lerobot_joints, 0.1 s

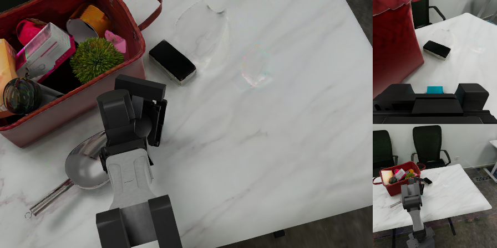R joints -20 98 50 3 22 21, 360 -186 27, 47 -58 -66, -77 -64 1, 36. Camera 1 -33 959, 31 -22 -93, -58 -81 0
{"j1.pos": -20.2, "j2.pos": 98.3, "j3.pos": 49.8, "j4.pos": 3.1, "j5.pos": 22.5, "j6.pos": 20.6, "grip.pos": 48}

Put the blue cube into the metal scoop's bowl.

{"j1.pos": -20.6, "j2.pos": 97.3, "j3.pos": 50.4, "j4.pos": 1.7, "j5.pos": 22.3, "j6.pos": 20.3, "grip.pos": 0}
